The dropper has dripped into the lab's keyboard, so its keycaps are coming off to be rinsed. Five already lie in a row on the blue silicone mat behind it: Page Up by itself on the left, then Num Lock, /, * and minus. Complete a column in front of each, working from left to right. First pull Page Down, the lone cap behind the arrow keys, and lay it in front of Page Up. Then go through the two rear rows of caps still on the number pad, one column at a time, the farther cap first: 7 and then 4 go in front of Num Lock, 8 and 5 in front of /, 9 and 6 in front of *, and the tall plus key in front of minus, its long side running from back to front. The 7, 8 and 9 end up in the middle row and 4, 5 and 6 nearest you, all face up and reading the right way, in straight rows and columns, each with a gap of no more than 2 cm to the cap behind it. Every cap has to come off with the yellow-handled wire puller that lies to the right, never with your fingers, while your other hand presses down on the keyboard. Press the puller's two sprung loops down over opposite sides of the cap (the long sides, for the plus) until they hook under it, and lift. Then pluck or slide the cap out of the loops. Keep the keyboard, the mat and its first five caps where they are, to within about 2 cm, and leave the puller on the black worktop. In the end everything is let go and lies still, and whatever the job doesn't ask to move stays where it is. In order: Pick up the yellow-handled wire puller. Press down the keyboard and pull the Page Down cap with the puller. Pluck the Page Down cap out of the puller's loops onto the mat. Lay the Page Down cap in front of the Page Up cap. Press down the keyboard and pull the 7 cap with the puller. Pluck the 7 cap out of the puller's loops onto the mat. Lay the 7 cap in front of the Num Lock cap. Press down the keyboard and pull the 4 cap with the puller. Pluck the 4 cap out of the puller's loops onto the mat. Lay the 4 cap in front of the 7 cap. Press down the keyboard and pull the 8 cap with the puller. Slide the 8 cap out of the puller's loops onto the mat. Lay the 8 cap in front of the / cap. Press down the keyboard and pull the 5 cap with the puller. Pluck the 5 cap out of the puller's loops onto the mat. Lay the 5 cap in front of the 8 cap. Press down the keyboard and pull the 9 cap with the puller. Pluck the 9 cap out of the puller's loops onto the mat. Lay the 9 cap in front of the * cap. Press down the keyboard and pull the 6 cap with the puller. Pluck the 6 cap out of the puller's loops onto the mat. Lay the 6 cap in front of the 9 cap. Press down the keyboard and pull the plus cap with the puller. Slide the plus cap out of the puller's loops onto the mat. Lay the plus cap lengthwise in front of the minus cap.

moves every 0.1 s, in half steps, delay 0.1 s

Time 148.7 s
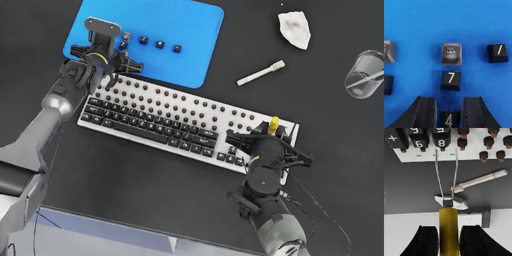C568 R537722343523559577404500529013 L454744399518572567596502471016

L518474526519496484490
L517476524519496484490
L514480522518498486490
L513476519518498486490
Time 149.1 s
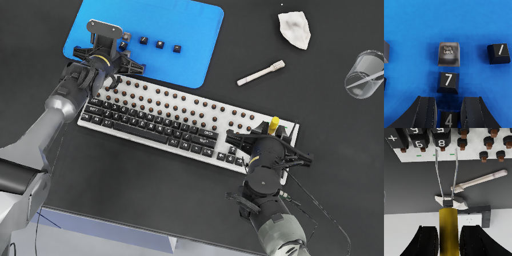C568 R537722343523559577404500529013 L454746400519570569596502471016

L513476517515498486490
L511476515512496487514
L509476514511496488508
L509476514511496488506
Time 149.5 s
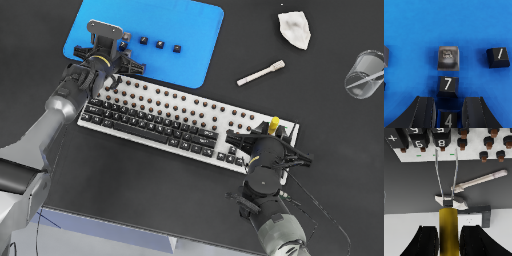C568 R537722343523559577404500529013 L454746401520568570596502471021

L513476512511498488500
L512476514511498488500
L512476514511498488500
L511476513511496488500
L511460513511496488500
L513442512511498488500
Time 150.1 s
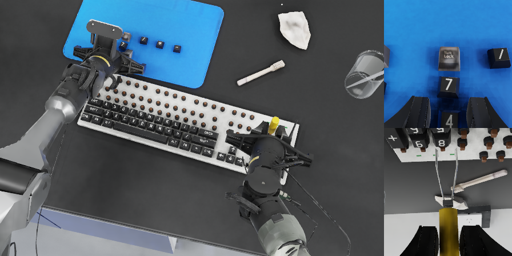C568 R537722343523559577404500529013 L454746401520568570596502471024

L512426511509498487500
L511410508512498487500
L510390500515498486500
L509374494517498483500
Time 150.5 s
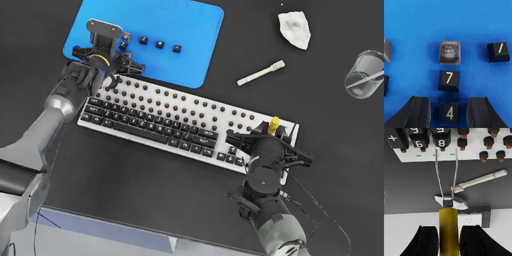C568 R537722343523559577404500529013 L454744399518571568596503471024

L527394480516508485500
L548420468513518485500
L566444456512528487500
L577452452509532487500
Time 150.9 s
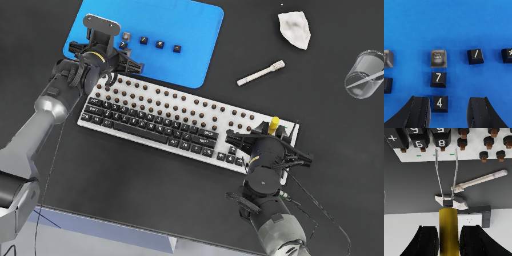C568 R537722343524559577404500529013 L457735394524571566593502464024

L562450468512524487500
L561448470513524485500
L560450465511524485500
L555454468508522486500
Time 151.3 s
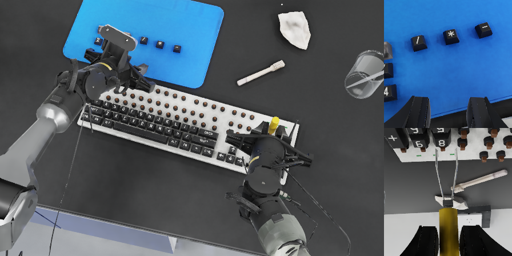C568 R537722343524559577404500529013 L467734385537571559584501446024

L560456465506522485500
L564458460505524484500
L559458463505522484500
L562464458505524484486
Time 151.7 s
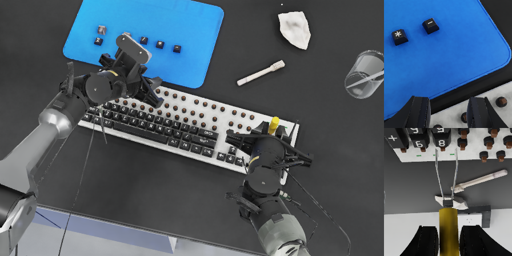C568 R537722343524559577404500529013 L476733377548572551573499431024

L564470452505526484486
L559472456503522482494
L561474453504522481500
L563476447502524480500
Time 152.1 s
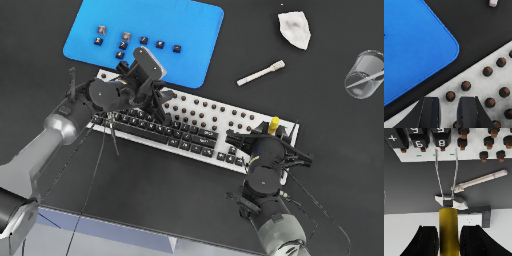C568 R537722343524559577404500529013 L484733368558571541559499419010

L558476453501522478500
R500506500499500502490 L562476448501524478500
R501512498 L567476445499526477500
R501514498496498502490 L561476450498522479500
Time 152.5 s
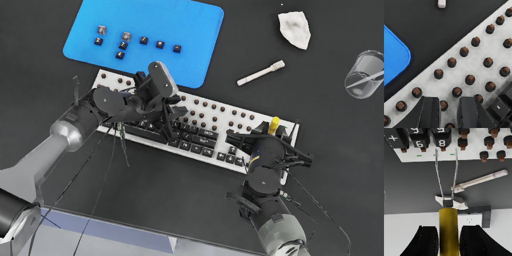C568 R537722343524560577404500529013 L492734359566568531543498410010

R498520499 L564476445498524479500
R496522499 L568480440496528478500
R491522499496498502490 L561482446495524479500
R496518499 L558492451494520478500
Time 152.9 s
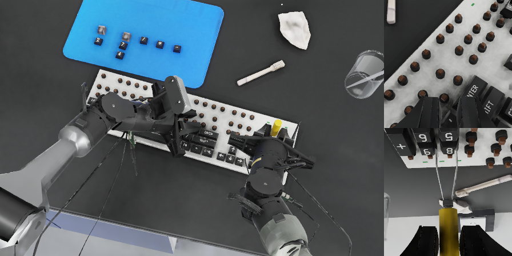C568 R538724342524561576405501530013 L500733350573566519526499403010

R498512499 L553502457492518480500
R504512498 L539518469490510483500
R512510497 L525530479488502486500
R517508497 L512536484485496489500
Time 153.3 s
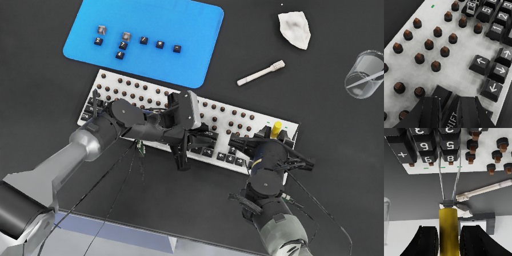C568 R538725342524561575405500530013 L505738344575565510513499401010

R521508495 L505540486483494493500
R515512496 L504542488484494495500
R508516496 L499556484482494497500
R502522497495502496490 L501554486482494497500
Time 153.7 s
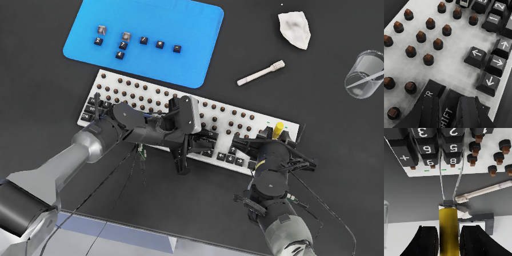C568 R539726342522561576404498529013 L505740343576565508512499401010

R500526497495502496490 L501552486482494497500
R498532496494500495490 L501552486482492497500
R498538496494502495490 L501552486482492497500
R499536494494502495490 L501552486481492499500
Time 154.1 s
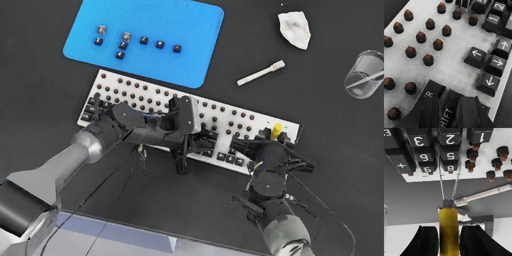C568 R538728342521562576404498529013 L505740343576564509512499401010

R500542493492502497490 L501552486481492499500
R503544492492502497490 L501552486481492499500
R504546491491502496490 L501552486481494499500
R506532492492502497490 L501552486481492499500
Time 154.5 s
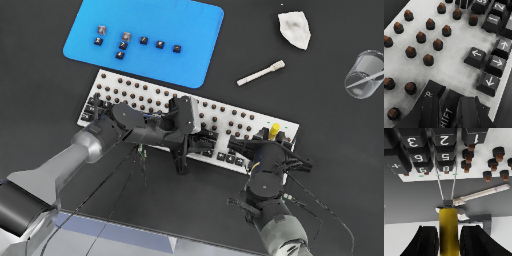C568 R538728342521561576404498528013 L505740343576564509512499401010

R506518495495502496490 L501552486481492499500
R506506499498502496490 L501552486481494499500
R504494501501502496490 L501552486481494499500
R505486504 L501552486481492499500
R505478504504502495490 L501552486481492499500
R503470507505500496490 L501552486481494499500
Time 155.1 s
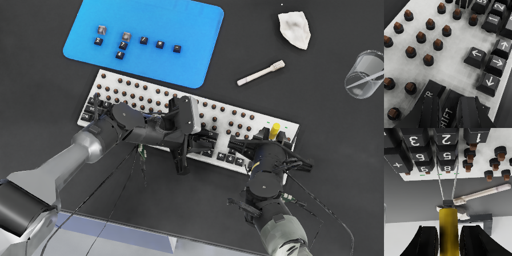C568 R538728342522561576404499529013 L505740343576564509512499401010

R501462508508500499490 L501552486481494499500
R500454510510500497490 L501552486482492497500
R499448512511502498490 L501552486482492497500
R501442513514500498490 L501552486481492499500
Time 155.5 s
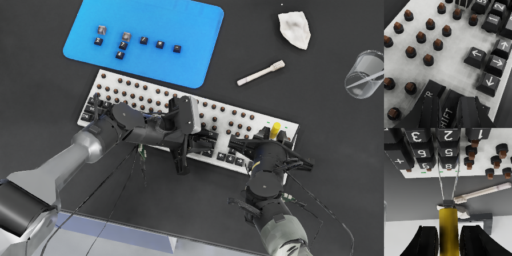C568 R538727343523560577404500528013 L505740343576564509512499401010

R501438513514500498490 L501552486483494500500
R493452507512498501490 L506524492485492494500
R489468502508494503490 L514494498488492489500
R482478497506492505490 L516468502491490486500
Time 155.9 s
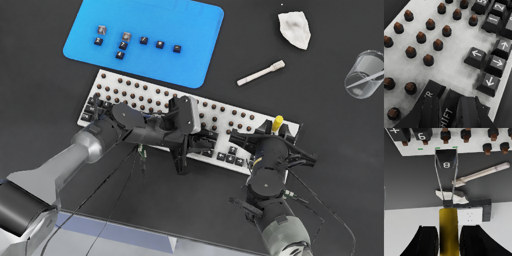C568 R538721344523556579404498529013 L505740343576564509512499401010

R476482495505488506490 L521442505492490484500
R478486496504490508490 L521438505493492483500
R474488496504488508490 L536430504498502476530
R472488495503486510490 L550430499501514471530
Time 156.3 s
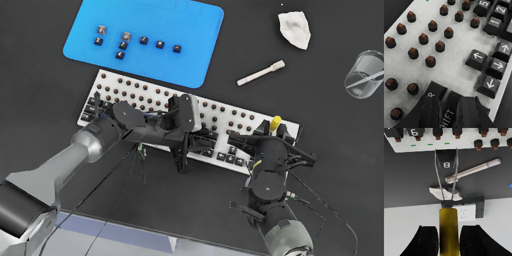C568 R536719343519556581403496525013 L506738343576565509513498401017

R473488493503486510490 L560438496503524468516
R475486494503486510490 L561454495503526468500
R479488495504490508490 L557462492501522468500
R484488498504492505490 L545462493497512473500
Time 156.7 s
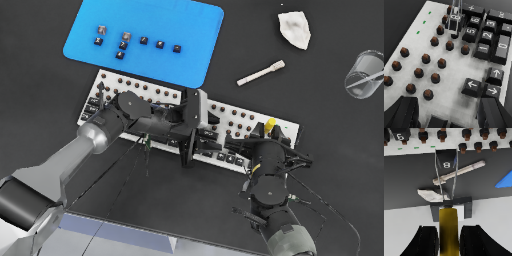C568 R533719342512556582402492520013 L511734344581559501499504400039

R484490498503492507490 L541458495495510472500
R482490497503492507490 L540454496495508472500
R484490495503492507490 L540452496495510472500
R484490495503492507490 L540452496495508472500
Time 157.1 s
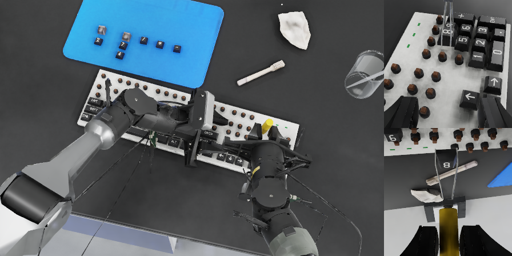C568 R532718341508555583402490516013 L515735343582557496490507401039

R487490498503494507490 L536452494494506474500
R484490498503492507490 L532452493492502477500
R481490496504492508490 L526452494489500477500
R484492495503492507490 L524452498489498477500
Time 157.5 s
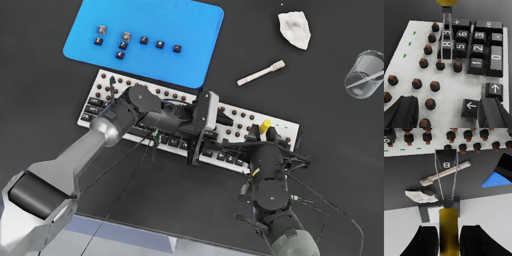C568 R531718341505555583402488513013 L517735343583555493485509401039

R487492498503496507490 L522452496491498479500
R491492499 L520454497491496479500
R494492501 L520454497491496479500
R494492501 L520454497491496479500
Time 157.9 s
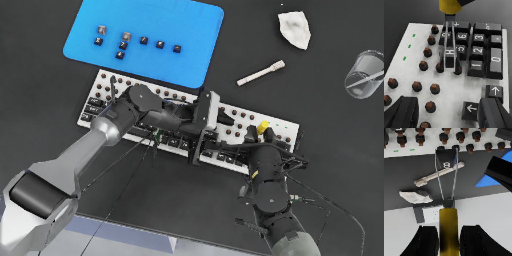C568 R529718340502555584402486511013 L517735343583555492485509402039

R494492501 L520454497488496479500
R494492501 L520454497488496479500
R494492501 L520454497488496479500
R494492501 L520454497491496479500
R494492501 L520454497491496479500
R494492501 L520454497491496479500
R494492501 L520454497488494479500
R494492501 L520454497488494479500
R496492499 L518458498490496480500
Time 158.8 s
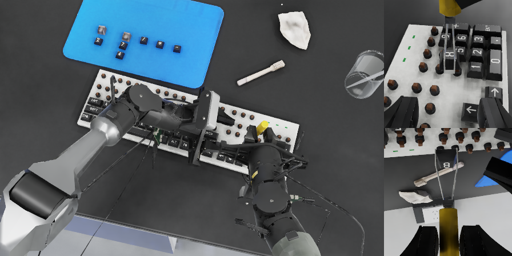C568 R529718340502555584402486511013 L518734343584554492485509402039

R497494500 L517458497491496481500
R497496500 L517458497491496481500
L518458498491496481500
L518460498491496481500
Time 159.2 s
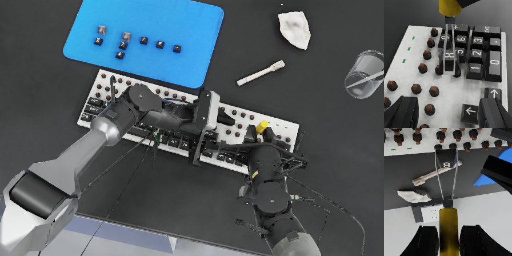C568 R529717340501554584402486511013 L518734343584554492485509402039

L518458498491496481500
L518458498491496481500
L518458498491496481500
L518458498491496481500
L518458498491496481500
L516462499492496484500
L512468501493496485500
L509476501495496489500
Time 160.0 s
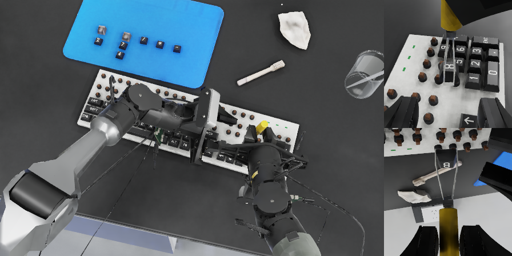C568 R529717340501554584402485511013 L519732343586550491486507401039

L506480502496496492500
L506482502497496493500
L506482502497496493500
L520488500495496489500
L531494498495494486500
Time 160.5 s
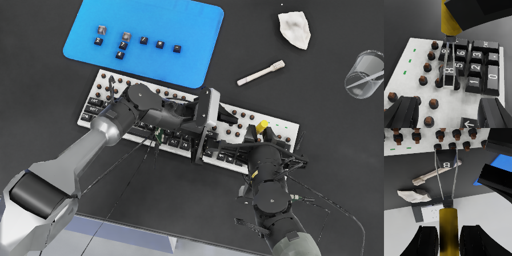C568 R529717340501554584402485511013 L519731343587549491486507401039

L540494496497494488500
L542498500497494490500
L538496503496494492500
L533494506497494493500
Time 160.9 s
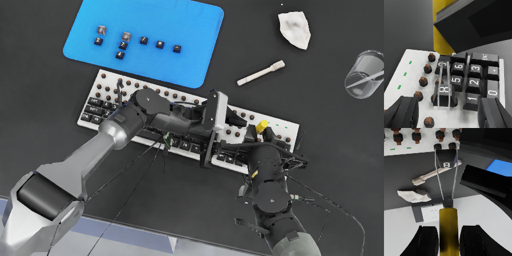C568 R529717340501554584402485511013 L524732341588546491486507401039

L523492506495494494500
L514490508495494494500
L509490509494494495461
L507490507496494495461
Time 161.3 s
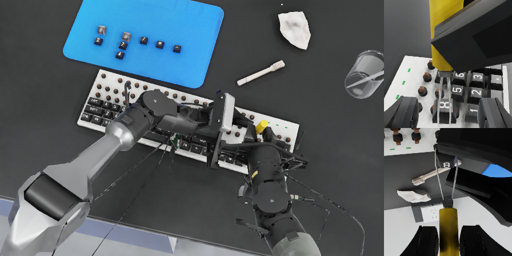C568 R529717340501554584402485511013 L527732341589546491486508401032

L505490506496494495476
L504492505496494495485
L504492505496494495485
L504492505495494496485
R502478497501498498490 L504494505495494496490
R503454492503498500490 L504496505495494496490
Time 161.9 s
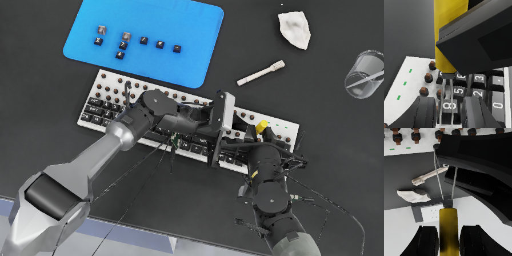C568 R529717340501554584402485511013 L527732341589545491486508401016

R503430492507496497490 L504498505496494495490
R503408492510496500490 L500502510495494496490
R504396495514496501490 L498510513496494499490
R502406494512496501490 L497508510496494499490
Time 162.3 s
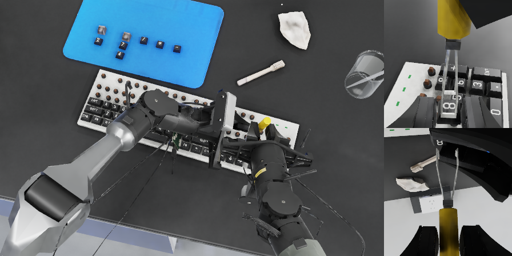C568 R529707339500552586402485509013 L528731341589544491486507401016

R505452496506496499490 L476494512497494498490
R504484498 L455484514498494496490
L432482522495490496490
R499504504 L418476532494486498490
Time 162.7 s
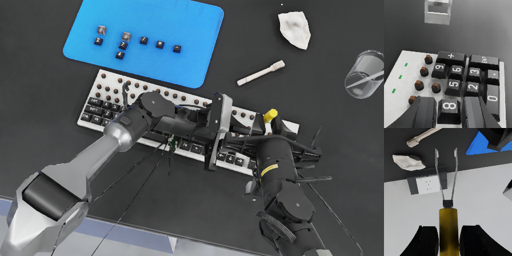C568 R530697338500549587402485509013 L525733341588546491487506401016

R499504504 L417476534494484498490
R499504504 L418480535493482500490
R498504503 L418488535493480500490
R498504503 L418494535492480501490
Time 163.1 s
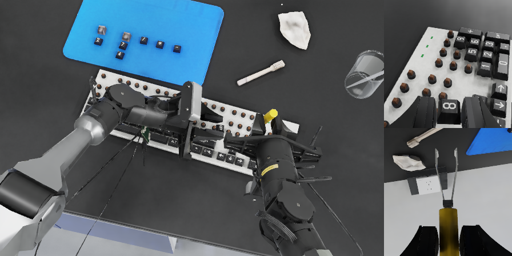C568 R530697338500549587402485509013 L510731347588547498496504400016

R498504503 L437496526494484501490
R499510504498500499490 L437498529493484503490
R500516503497502498490 L431498531493482503490
R503522502495504496490 L420500536492478504490
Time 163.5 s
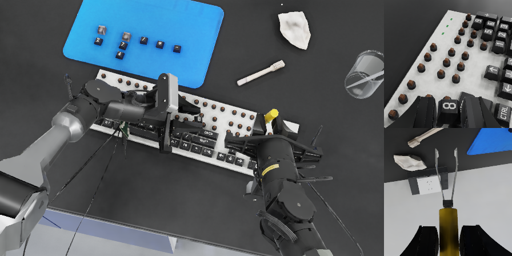C568 R530698338501549587402485510013 L500730351587550504503503400016

R499522504495502496490 L435500529493480503490
R501534506492504494490 L434502534493480503490
R503546507490508490490 L428502535492478504490
R505556506488510489490 L420504536490476503490
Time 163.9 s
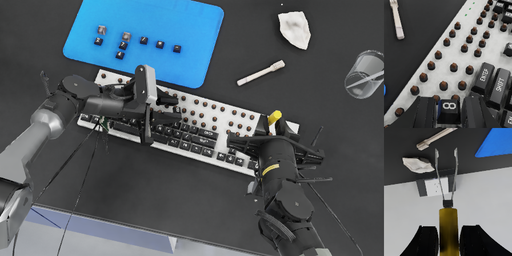C568 R532699338505551586402487514013 L489730356585552511512502401016

R504546505490508490490 L435504529492480501490
R505546506490508490490 L432504532492480501490
R508548506490510490490 L428504535492478504490
R509554504488512489490 L421504537492476504490
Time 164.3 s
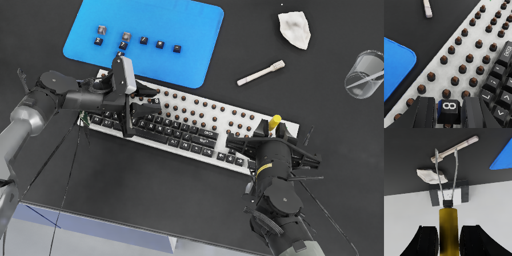C568 R533706338513555583402492520013 L477730362582555518521500402016

R508546503490510490490 L436502530493480503490
R506542505490506490490 L432504532493480503490
R506542505491506491490 L424504537493478503490
R506546505491506491490 L419500540493476503490
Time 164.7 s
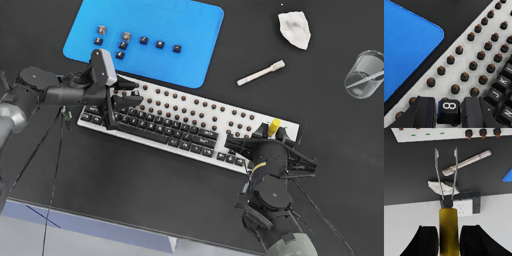C568 R535711338518558579404495526013 L466730366578558524530499405016

R506540502493506493490 L435496535496480502490
R503534502496502492490 L431496537496478502490
R503532502497500493490 L426498541495478504490
R503534502497500493490 L418498545495476504490
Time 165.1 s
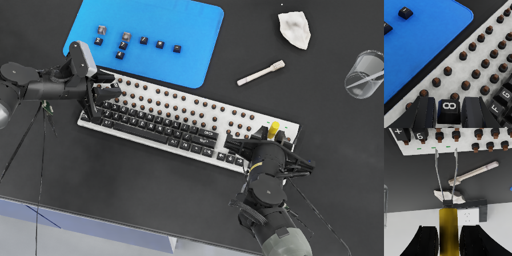C568 R535716338521560577404497529013 L455730371574561530539498408016

R503534500497498493490 L434500536496480502490
R501534498496498492490 L432516532494482501490
R498532499497496493490 L428528535494482501490
R498530499496496495490 L428532535496484499490
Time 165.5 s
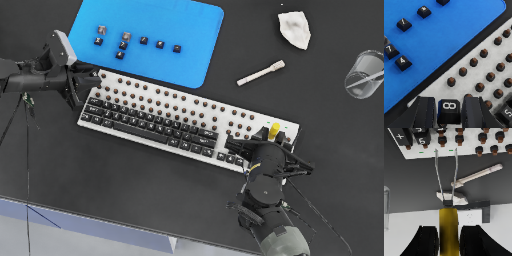C568 R536718339523560577405497530013 L444729376569563536547499412016

R498526499496496495490 L424536537496486499490
R498522499496496495490 L423538535497486498490
R501520498497498493490 L428536532497488498490
R501520498497498493490 L438540527498490499490
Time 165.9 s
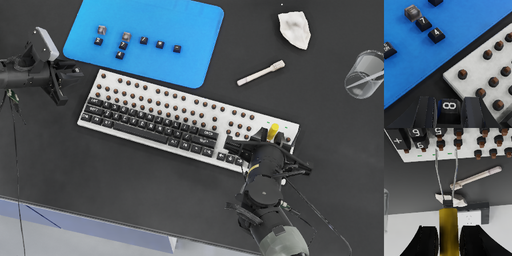C568 R535719339522560577405497530013 L432734381566564539552498415016

R501520498495498494490 L445544525498492499490
R502522497495498494490 L467546515
R502520497495498494490 L483544507
R501518498496498495490 L492540504
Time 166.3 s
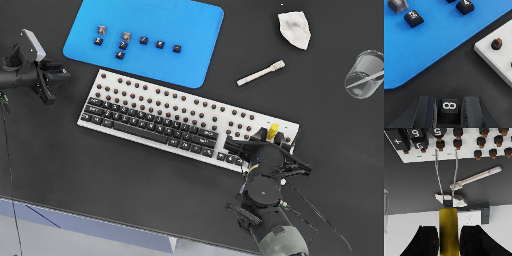C568 R535719339522560577405497530013 L425741384564565540554498416016

R501518498497498493490 L496536505
R501518498497498493490 L496534505498494496490
R501518498495498494490 L495532504498494496490
R502520497495498494490 L495524504498494496490
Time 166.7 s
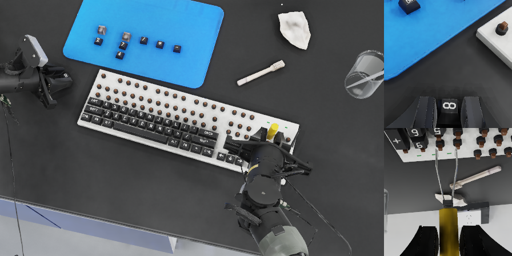C568 R535719339522559577405497530013 L424746384564566539553498415016

R502518497495498494490 L496516505499494494490
R502518497497498493490 L496516502498492496523
R502518497497498493490 L496516502496492495523
R502518497496498495490 L494514501496492495518
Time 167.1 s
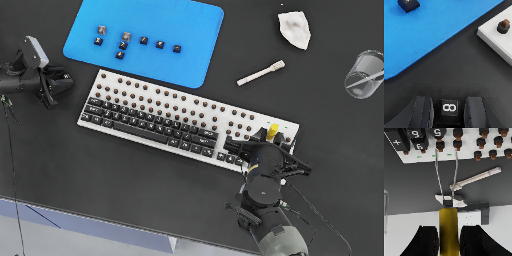C568 R535719339522560577405497530013 L425747384565565540553499415028

R501518498495498494490 L496512502496494495500
R501518498495498494490 L496512502498494496500
R501516498496498495490 L496512502498494496500
R501516498497498493490 L496512502498494496500
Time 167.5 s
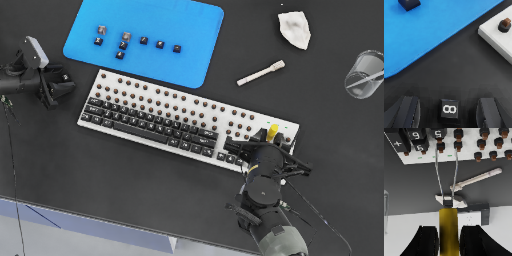C568 R535719339522560577405497530013 L424747384565565540553499415038

R501516498497498493490 L496494502498494496500
R501516498497498493490 L495474504498494496500
R501516498497498493490 L493464503498486496500
R503516500497498493490 L493452503498480496500
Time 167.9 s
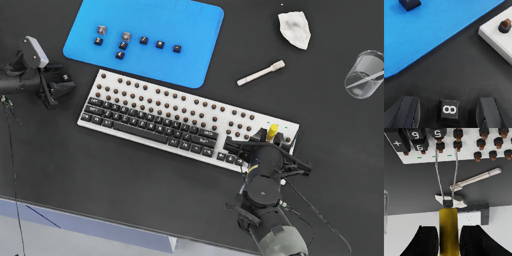C568 R535719339522560577405497530013 L424746384565565540554498416038

R504516498496498495490 L492460501498470499500
R502516497496498495490 L490476503497460500500
R502516497496498492490 L492488501499454502500
R504516498496498495490 L494494501500450500500
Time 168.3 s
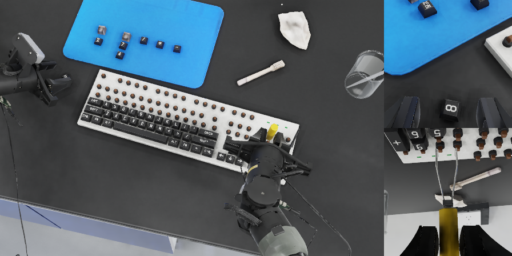C568 R535719339522560577405497530013 L423741383557566548566498425038

R502516497496498495490 L493494503500450500500
R502516497496498495490 L490496503500450500500
R504516498496498495490 L488496503498452503500
R504516498496498495490 L485498504495452506500
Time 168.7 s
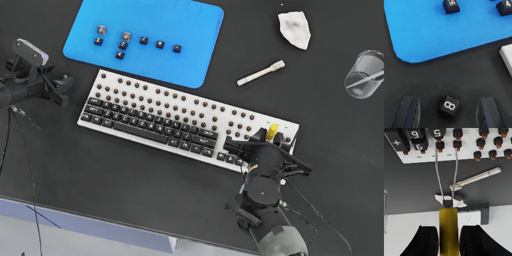C568 R535719339522560577405497530013 L423741383543567560583498444038

R502516497496498495490 L485492511492454511500
R502516497496498495490 L484488515488456513500
R502516497496498495490 L488482516487458515500
R502516497496498495490 L489474522489460515500
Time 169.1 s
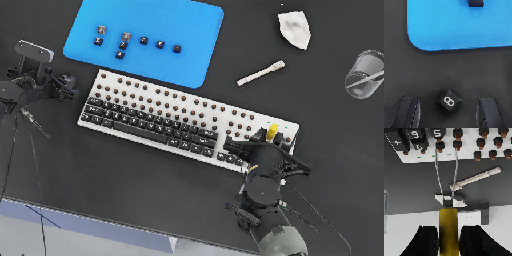C568 R535719339522560577405497530013 L423742382527575561593496464038

R504516498496498495490 L490470525497460510500
R503516500496498495490 L494470523504460508500
R501512498496498495490 L498476520511460505500
R503510500 L502474521514460505500
